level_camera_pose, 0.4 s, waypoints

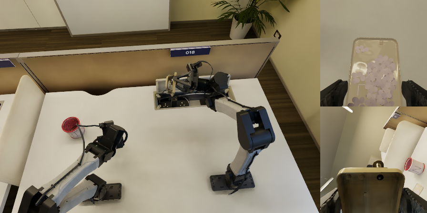R 60 648 543, -99 -13 7, -10 94 33, 52. L -247 869 371, -19 75 63, 97 4 24, 54. Camera 969, -1 84 53, 100 1 0
R515662386401487507490594533052 L438717343481575563597504524054

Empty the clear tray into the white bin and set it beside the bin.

R515662386401487507490594534010 L426711350451568555576502565049
